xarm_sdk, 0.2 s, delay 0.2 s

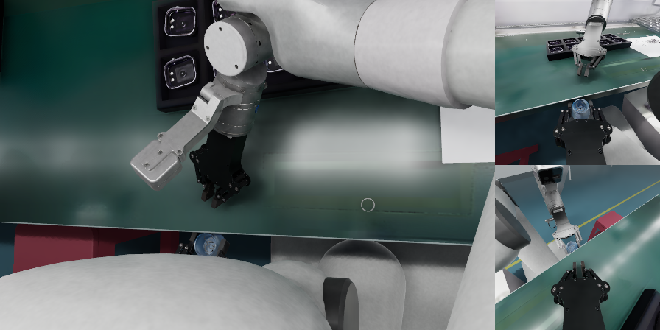R 146 130 29, -67 46 -58, 57 82 -1, 12. L 70 161 -14, 88 -22 -42, -23 -97 3, 42. Camera 144 -204 702, 6 38 -92, -1 -92 -39
right.set_servo_cartesian([146.0, 130.4, 29.5, -179.3, -54.6, 144.5])
right.set_gripper_position(140)
left.set_servo_cartesian([69.6, 161.1, -14.2, 175.6, -65.2, -9.0])
left.set_gripper_position(504)

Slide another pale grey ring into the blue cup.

right.set_servo_cartesian([196.6, 110.1, 29.4, -179.2, -54.2, 145.6])
right.set_gripper_position(149)
left.set_servo_cartesian([69.7, 161.3, -14.2, 175.7, -65.3, -9.2])
left.set_gripper_position(0)
